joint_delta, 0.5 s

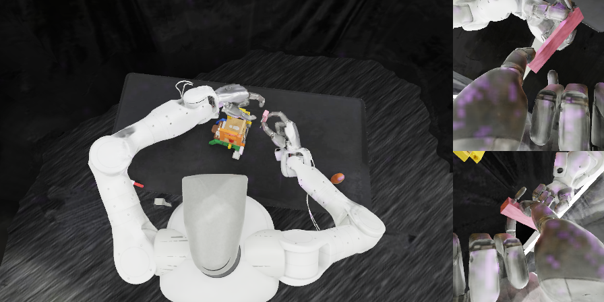R joints 27 -58 35 102 -50 -41 28, 479 -165 288, 48 88 3, -86 47 -19, 17, tips -42 -82 196, -41 -107 197, -24 -78 98, -3 -82 92, 18 -87 80. L joints 112 -22 -30 81 -41 -2 19, 477 -121 369, -23 -72 -65, 85 -47 22, 37, tips -47 70 198, -46 116 198, -25 75 101, -5 78 96, 15 80 86. Camera 42 -27 1288, 30 1 -96, 2 -100 -1

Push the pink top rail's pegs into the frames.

R464514547501468517481483r500500500 L474502520486487507497503t500500500i500500500l500500500
